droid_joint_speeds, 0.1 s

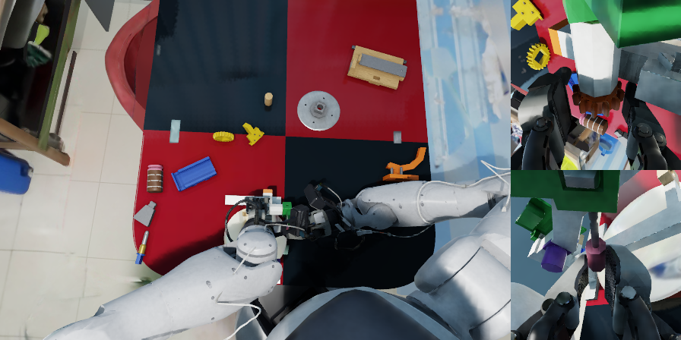R joints 84 20 -139 -108 -22 -36 -19, 225 -116 101, 41 91 -10, 59 -34 -73, 13. L joints -24 -88 32 -113 38 -1 -47, 323 -89 154, 39 -32 -86, -65 57 -50, 41. Camera 253 -33 994, 17 -14 -97, -64 -77 0

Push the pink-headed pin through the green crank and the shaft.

[0.02, -0.03, 0.02, -0.02, 0.07, -0.01, 0.04, 1.00, 0.00, 0.00, 0.00, 0.00, 0.00, 0.00, 0.00, 1.00]
